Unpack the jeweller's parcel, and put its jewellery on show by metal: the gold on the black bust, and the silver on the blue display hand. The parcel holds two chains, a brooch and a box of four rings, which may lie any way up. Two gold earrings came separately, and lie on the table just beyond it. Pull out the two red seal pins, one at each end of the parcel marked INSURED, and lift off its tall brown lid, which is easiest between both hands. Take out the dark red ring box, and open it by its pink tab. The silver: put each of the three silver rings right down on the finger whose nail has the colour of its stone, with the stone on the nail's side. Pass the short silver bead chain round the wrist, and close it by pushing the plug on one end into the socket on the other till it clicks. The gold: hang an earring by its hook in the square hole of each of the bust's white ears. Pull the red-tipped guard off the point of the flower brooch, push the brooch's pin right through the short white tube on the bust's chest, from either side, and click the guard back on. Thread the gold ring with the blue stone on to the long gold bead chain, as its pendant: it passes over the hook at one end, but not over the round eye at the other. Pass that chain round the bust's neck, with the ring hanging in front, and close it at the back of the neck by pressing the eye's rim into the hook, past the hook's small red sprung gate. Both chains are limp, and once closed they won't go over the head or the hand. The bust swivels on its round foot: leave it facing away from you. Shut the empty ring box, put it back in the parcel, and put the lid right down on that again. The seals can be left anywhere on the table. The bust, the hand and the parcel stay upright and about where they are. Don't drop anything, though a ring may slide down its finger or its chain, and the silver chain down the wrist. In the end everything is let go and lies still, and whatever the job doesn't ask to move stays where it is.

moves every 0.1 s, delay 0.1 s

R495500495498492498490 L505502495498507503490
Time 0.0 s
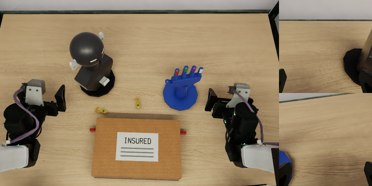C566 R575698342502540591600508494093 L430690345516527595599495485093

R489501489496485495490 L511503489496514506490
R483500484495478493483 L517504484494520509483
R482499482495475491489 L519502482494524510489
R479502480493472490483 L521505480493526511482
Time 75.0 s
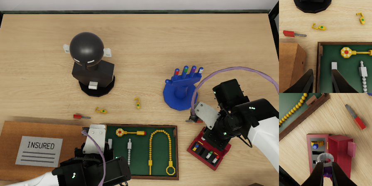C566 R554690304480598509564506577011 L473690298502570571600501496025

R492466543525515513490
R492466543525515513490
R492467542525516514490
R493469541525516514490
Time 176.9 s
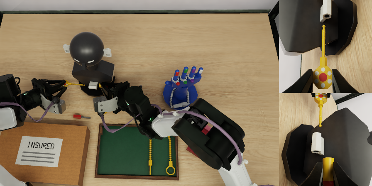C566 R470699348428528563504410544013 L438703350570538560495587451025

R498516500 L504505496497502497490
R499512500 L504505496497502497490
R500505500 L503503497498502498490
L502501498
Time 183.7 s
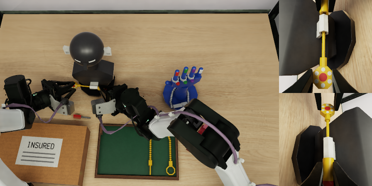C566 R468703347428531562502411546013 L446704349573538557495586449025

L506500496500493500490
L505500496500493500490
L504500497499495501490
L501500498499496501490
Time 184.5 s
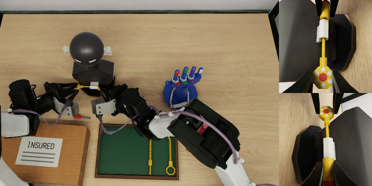C566 R468703347428531563502411546013 L449704348570537562499586449025

L498501499
L497501499
L497501499
L498501499
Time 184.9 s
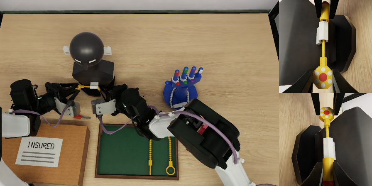C566 R468703347428531563502411546013 L449704348569538562499586449025

R500500501
R500500502
R501500502 L502501499500499499490
R501500502 L505501498
R500500502 L508501498500498499490
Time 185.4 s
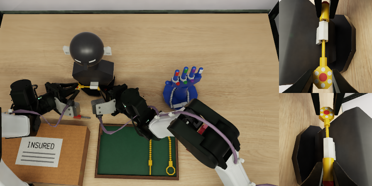C566 R468703347428531562502411546013 L449704348568538562499586449025

R501500502 L510500499500497499490
R501500503 L509500499
R501500502 L507500500
L505500500
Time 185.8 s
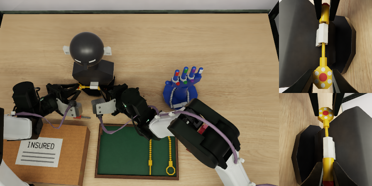C566 R469703348428531563503411546013 L450704347567538564501586449025

L504500500
L504500500
L504500500
L504500501
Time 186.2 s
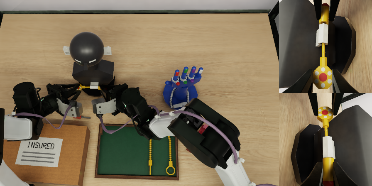C566 R469703348428531563503411546013 L450704347566538565501586448025

L504500501
L503500501
R498500499 L502501500
hold
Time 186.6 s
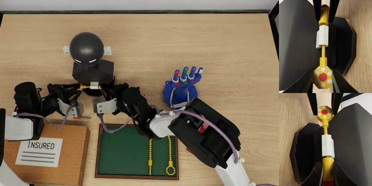C566 R469703349429531563503411546013 L451704347566538565501586449025

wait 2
L502501503500504500490
L503501506500508500490
L503501505500507500490
R498500499 L503501507500509500490
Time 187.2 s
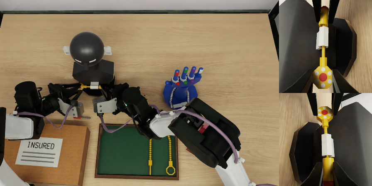C566 R470703349429531564503411546013 L451704348569537562500586449025

R498499499 L503501507499510500490
R497499499 L503501506499509500490
R497499498 L503501504499507500490
R496499497 L502501501499504500490
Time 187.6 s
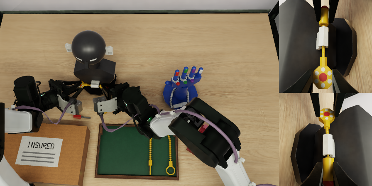C566 R470703349430531564503411546013 L452704350572537559497586450025

R496499497 L502501500499504500490
R497499497 L502501500499503500490
R497499497 L502501500499503500490
R497499497 L502501500499503500490
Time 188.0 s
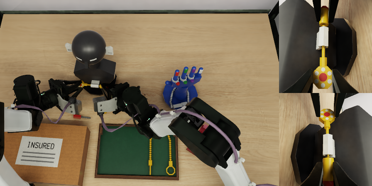C566 R470703349430531564503411546013 L452704350572537558496586450025

R497499498 L502501500499503500490
R497499498 L502501500499503500490
R497499498 L502501500499503500490
R497499498 L502501500
R498499498 L502501500
R498499498 L502501500
R498499498 L502501500
R498499498 L502501500
R498499498 L502501500
R498499498 L502501500
R498499498 L502501500
R498499498 L502501500
R498499498 L502501500
R498499499 L502501500
R498499499 L502501500
R498499499 L502501500
R498499499 L502501500
R498500499 L503501500
R498499499 L505501499
R498499498 L507500499
R497499498 L509500498
R497499498 L511499497500502499490
R497499498500498501490 L513499497
R496499497 L515499496
R496499497 L515499497
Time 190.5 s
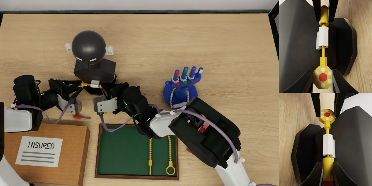C566 R470703349430531564503411546013 L451704350572537559496587450025

R496499497 L515499497499503499490
R496499497 L515499496499503499490
R496499497 L515499497499504499490
R496499497 L515499496499504499490
R496499497 L515499496499504499490
R496499497 L515499496499504499490
R496499497 L515498496499504499490
R496499497 L515499496499504499490
R496499497 L515499496499504499490
R495499496 L516498495499504498490
R494498495500497501490 L518498495499505498490
R492497494500496502490 L520497494499505498490
